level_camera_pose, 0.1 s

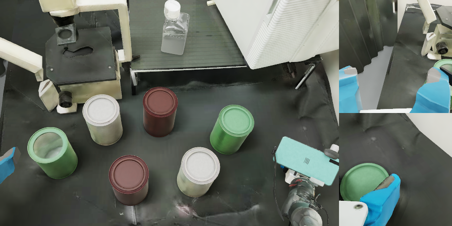R 466 905 346, 38 61 70, 87 0 -49, 82. L -392 732 249, -27 51 82, 95 0 31, 94. Camera 923, 6 88 48, 100 -7 0
R617726337538561570587500451082 L402683312473551582595500531094

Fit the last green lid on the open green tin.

R617726336539561570587500451076
